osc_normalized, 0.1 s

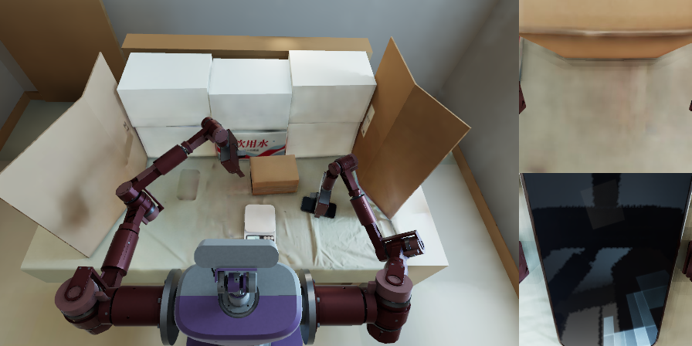R 494 -333 17, 0 1 -100, 96 -28 -1, 92. L 628 22 143, 4 -37 -93, -100 -9 -1, 92. Camera -154 -27 1245, 56 -3 -83, -1 -100 3

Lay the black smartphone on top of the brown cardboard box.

[-0.003, 0.001, -0.012, 0.000, 0.000, 0.000, -0.92, 0.000, 0.000, 0.000, 0.000, 0.000, 0.000, -0.99]
